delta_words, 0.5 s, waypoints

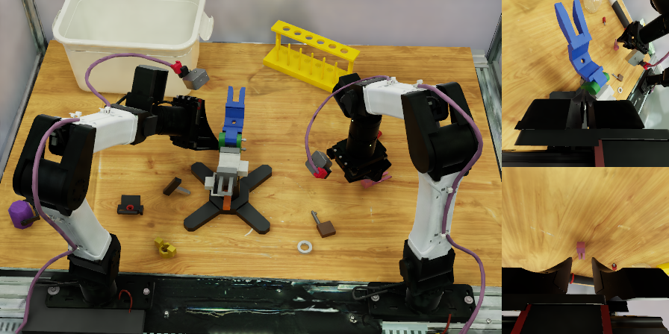R 254 1153 961, -1 100 1, -47 -1 88, 38. L -76 1067 968, 76 51 40, 63 -45 -63, 0. Camera 1199, 0 77 64, 100 0 0

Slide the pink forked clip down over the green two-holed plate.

R right 1 down 22 near 1 tipnear 1 open 1 L right 4 up 9 away 1 tipaway 1 cw 1 tipright 1
